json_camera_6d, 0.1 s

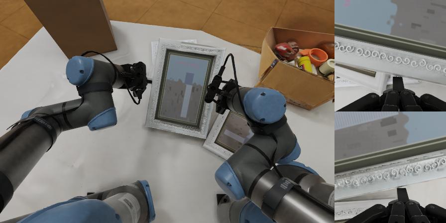R 204 -63 670, -3 -17 99, 38 -92 -14, 0. L -77 -121 704, 49 -6 87, 0 100 6, 0. Camera 745, -1 -43 -91
{"right": {"position": [0.204, -0.063, 0.670], "rotation": [-0.926, -0.367, -0.090, 0.376, -0.915, -0.142], "gripper": 0.000}, "left": {"position": [-0.077, -0.121, 0.704], "rotation": [0.874, 0.027, -0.485, 0.004, 0.998, 0.064], "gripper": 0.000}}

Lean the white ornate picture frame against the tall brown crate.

{"right": {"position": [0.164, -0.092, 0.670], "rotation": [-0.942, -0.309, -0.130, 0.330, -0.921, -0.209], "gripper": 0.000}, "left": {"position": [-0.116, -0.136, 0.699], "rotation": [0.879, 0.015, -0.476, 0.056, 0.989, 0.137], "gripper": 0.000}}
